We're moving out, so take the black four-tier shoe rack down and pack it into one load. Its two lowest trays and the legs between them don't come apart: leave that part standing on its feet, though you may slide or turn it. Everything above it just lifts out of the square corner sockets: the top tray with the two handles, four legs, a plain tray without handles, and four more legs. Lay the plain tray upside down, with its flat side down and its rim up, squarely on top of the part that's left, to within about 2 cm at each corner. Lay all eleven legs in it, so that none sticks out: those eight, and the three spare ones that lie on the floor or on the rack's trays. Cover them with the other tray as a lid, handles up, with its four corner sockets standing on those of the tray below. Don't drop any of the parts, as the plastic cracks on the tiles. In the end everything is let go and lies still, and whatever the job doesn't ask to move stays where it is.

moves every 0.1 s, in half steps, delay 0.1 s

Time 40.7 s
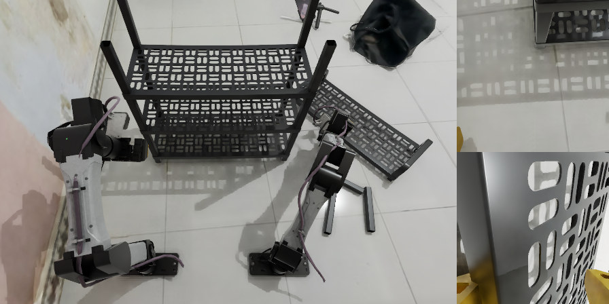C559 R628734415562557553543418538057 L426669354504589546600496498094

R503582486478500521500
R503580486480500517500
R499578484482500516500
R498578482484500512500
R498576482486500511500
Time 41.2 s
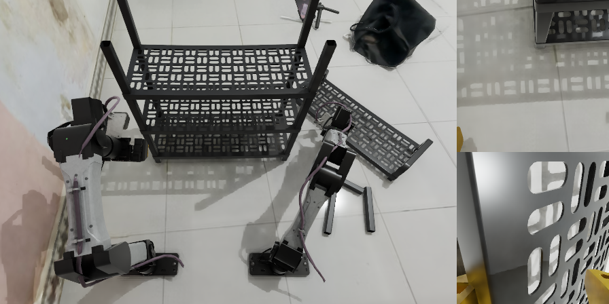C559 R628734416559564550548423542057 L426669354504589546600496498094

R498576482486500511500
R497564481485500510500
R495554482485500510500
R495546482485500510500
R495540482486500509500
R495534484488500508500
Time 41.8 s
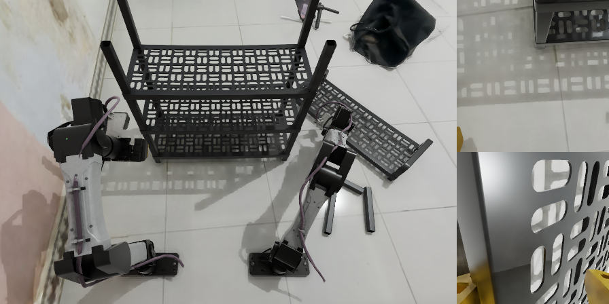C559 R628735416558565549548424543057 L426669354504589546600496498094

R495528484490500506500
R495522484490500506500
R493516485489500505500
R493514485489500505500
R494514487492500505500
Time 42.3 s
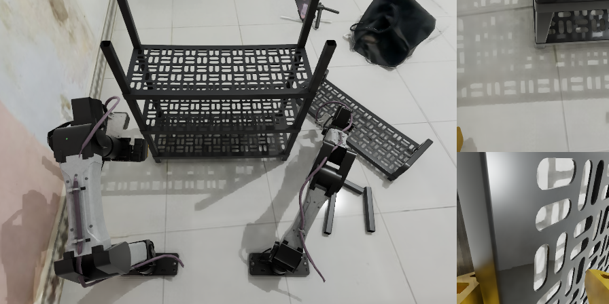C559 R628735415558566548549425544057 L426669354504589546600496498094

R495514489493500504500
R494514490493500504500
R495514489493500504500
R495514489493500504500
R494514490493500504500
R494514490493500504500
R494514490493500504500
R494514490493500504500
R495514489493500504500
R496512490493498504500
R496512493
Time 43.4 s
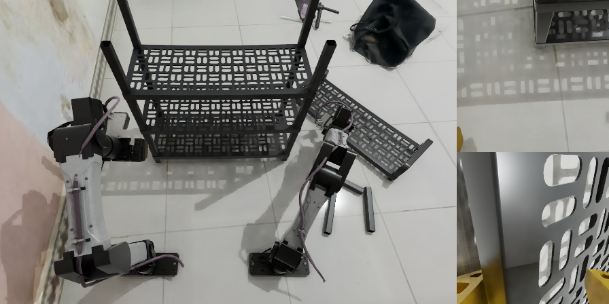C559 R627735414557567547550426545057 L426669354504589546600496498094

R497510495
R500510496
R500510496
R500510496
R500510496
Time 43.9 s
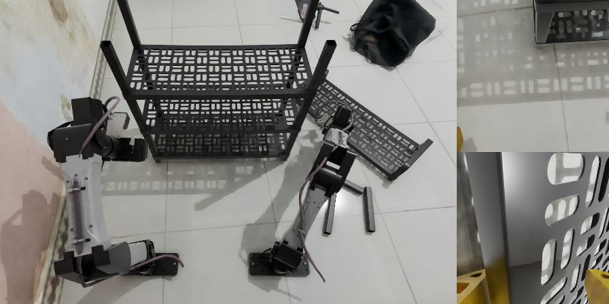C559 R627735414557568546550427546057 L426669354504589546600496498094

R500510496
R500510496
R500510496
R500510496
R500510496
R501510497
R492504488 L501490502504500500500
R484500482497500499500 L502482506512500500500
R466502469 L505462511523502499500
R454500461 L509446514532502498500
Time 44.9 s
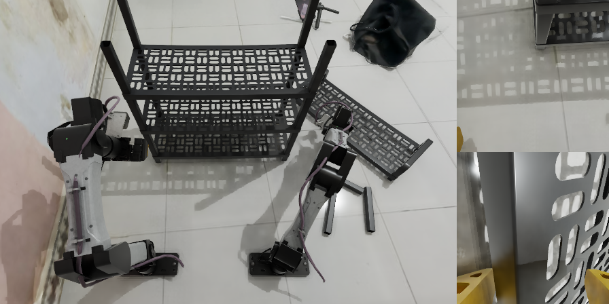C559 R626735412556569546551427547057 L426668355504588547600497497094

R446498452502502499500 L511436514540502496495
R436494448503502501500 L511432514544500495495
R434476445509506506500 L512436516543500494494
R438460447515508512500 L511444514540498491494
R444436446524512523500 L512446519540498491494
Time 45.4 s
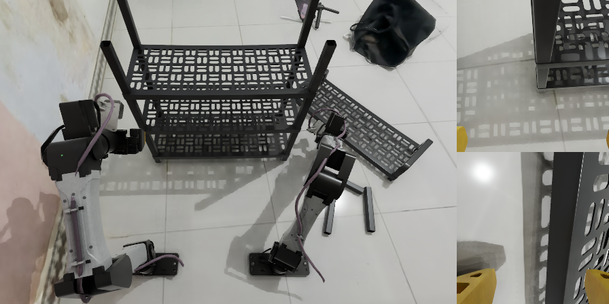C559 R616732402555569547552428545057 L427654361504570571600499496087

R444422446531514530500 L513444520541498493494
R441418440534514535505 L516442521541500493494
R439422437535514537505 L517440520542500495494
R433430436535514540500 L517442520542500495494
R434434433536514541500 L515444519542498495494
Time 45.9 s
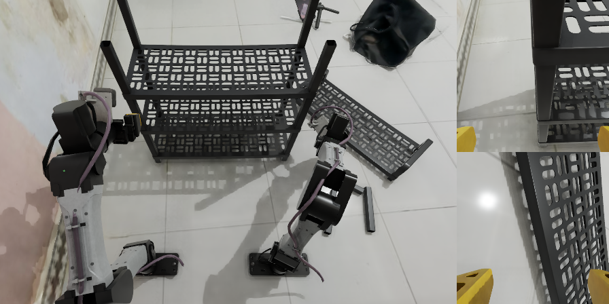C559 R604711392549566557566429525061 L428638368503543590600500497076

R438446440532510539500 L509452518535496495494
R445456447528508537500 L506460517530496495494
R451468453523506533500 L502466518526494496494
R452474457522504531500 L501474523523494495495
R450472458522502531500 L501478528521494496500
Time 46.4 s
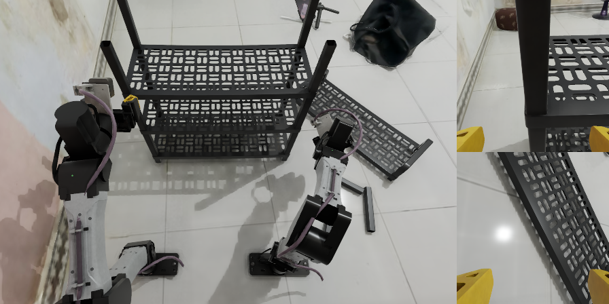C559 R593693382540559570579439506061 L430625373503517599600500497066

R451470460522502531500 L500482531518494495500
R451468465521500529500 L498492542511496495500
R452466466523498528500 L497500552508496495500
R453470471520496528500 L498502556507496496500
R454466477522494527500 L500496548505496497500
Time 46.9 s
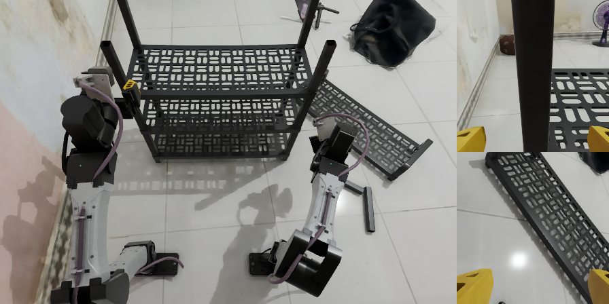C559 R583678375532550581587450496061 L430619381502503600600499498064

R458462482521492525500 L499490539
R459460484521490525500 L498474534506498498500
R469476492513492520500 L498460520511498498500
R471466495516492518500 L500460512512498500500
R472454497519490519500 L501468509509498499500
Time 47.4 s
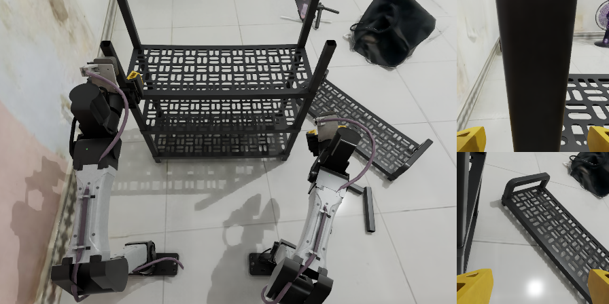C559 R575666370523539589592461493061 L430621389501503600600498499064

R468432494523490518500 L502472511509498499500
R475438497520492516500 L503476508506498498500
R476434499520490516500 L502476503506500498500
R472434501521488518500 L502474499506500498500
R469426503522486519500 L501474497506500498500
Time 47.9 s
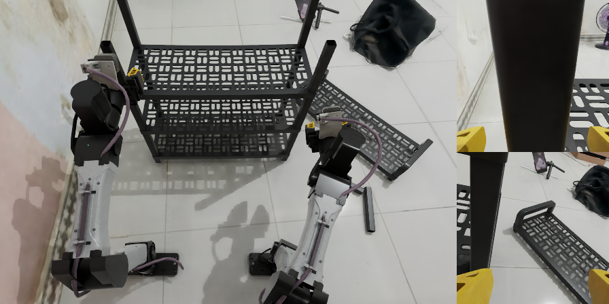C559 R569653369515527595595470494061 L430620391501503600600498499064

R475440502517490515500 L501474497506500498500
R475436509518488517500 L501476497506500498500
R474432514519488519500 L501478497506500498500
R470420519520486520500 L501478497506500498500
R475440521515488519500 L502480499
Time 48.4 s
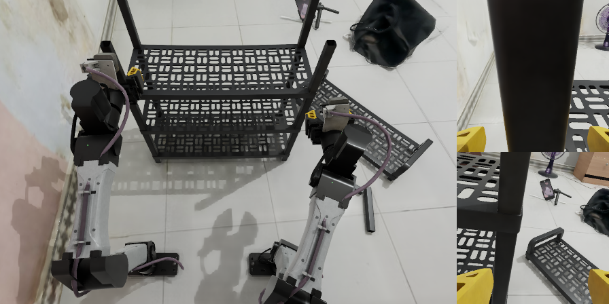C559 R564637368507515599598479496061 L430619391501502600600498499064

R477446534511488521500 L501484497504500500495
R479446549510488527500 L500490496503500501495
R478448552509490525500 L500492496503500501494
R484462565506494525500 L500492496503500501494
R490470570504498521500 L500492496502500499494
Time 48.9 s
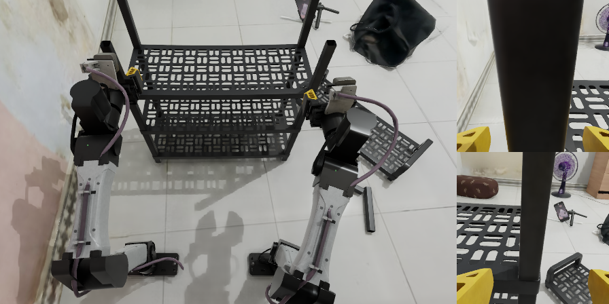C559 R559623373498506600600492502061 L430619391501502600600498499057

R497480570502502518500 L500492496502500499494
R506496565499506513500 L500492496503500501494
R508500557500506507500 L500492496503500501494
R508502550500506504500 L502492496502500499494
R507504545 L502492496503500501494
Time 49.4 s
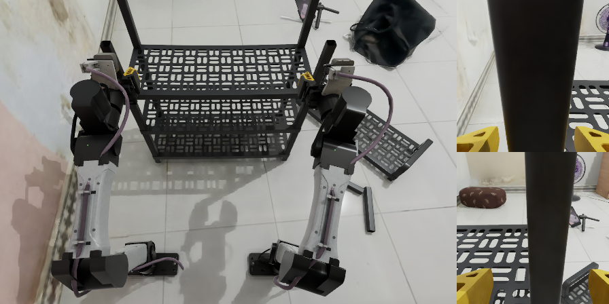C559 R557619383496504600600499504061 L430619391501502600600498499046

R506506539 L500492496
R505506537 L500492496
R504506536 L500492496
R505506535 L500492496
R505506530 L500492496
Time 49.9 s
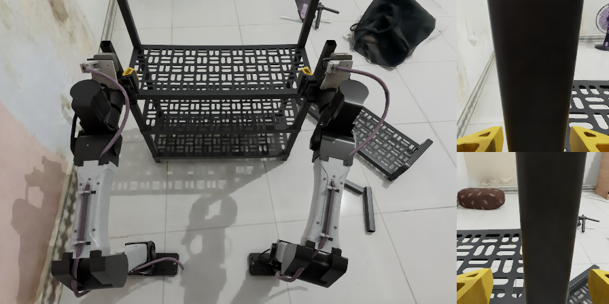C559 R557619387496504600600500504061 L430619391501502600600498499042

R505506523 L500492496
R504504521 L500492496
R503504519 L500492496
R504508517498502501495 L500494496
R506514513498502501495 L500494496
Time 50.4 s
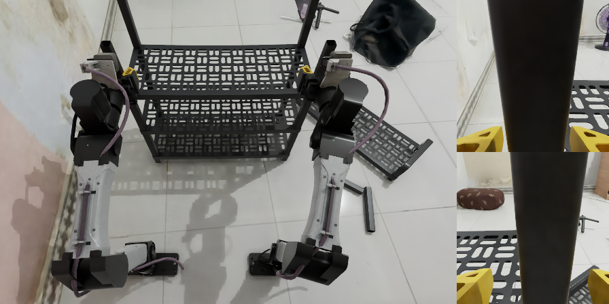C559 R557619388497504600600500503060 L430619391501502600600498499042

R506514513498502501494 L500494496
R504516514498502501494 L500496496
R504514514498502501494 L501496497
R504514514498502501494 L500496496
R504516514497502502494 L500496496
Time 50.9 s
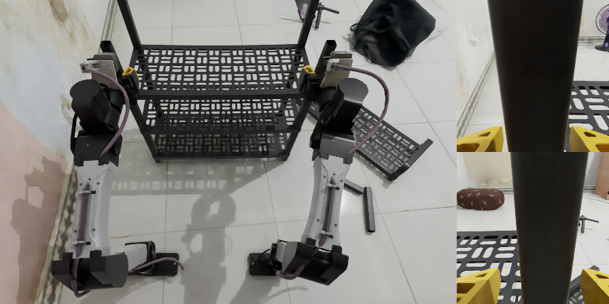C559 R557619388497504600600500503050 L430619391501502600600498499042

R504516514497502502494 L500496496
R504516514498502501494 L500496496
R504516514 L500496496
R504516514 L501496497
R504516514
